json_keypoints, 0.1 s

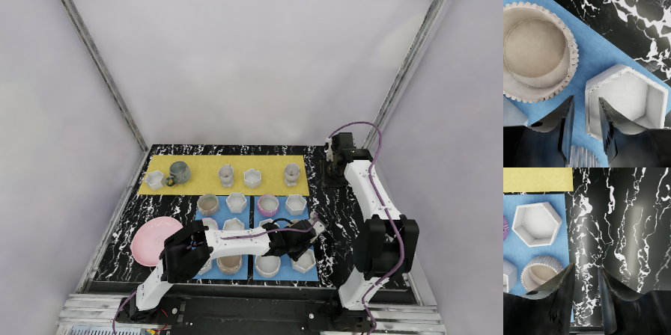R 388 -302 184, 45 0 -89, 2 -100 0, 24. L 209 -193 40, 36 -50 -79, -81 -59 0, 23. Camera -121 -54 885, 65 4 -76, 4 -100 -2
{"right": {"points": [334.4, -302.3, 290.8, 388.0, -280.0, 183.5, 388.7, -323.8, 183.6]}, "left": {"points": [165.5, -132.9, 134.6, 191.7, -205.4, 40.1, 226.7, -179.6, 40.0]}}

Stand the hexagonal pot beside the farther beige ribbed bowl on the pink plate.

{"right": {"points": [334.4, -302.3, 290.7, 388.0, -279.9, 183.4, 388.7, -324.1, 183.6]}, "left": {"points": [162.2, -124.1, 174.7, 188.0, -194.9, 78.8, 223.3, -169.0, 79.1]}}
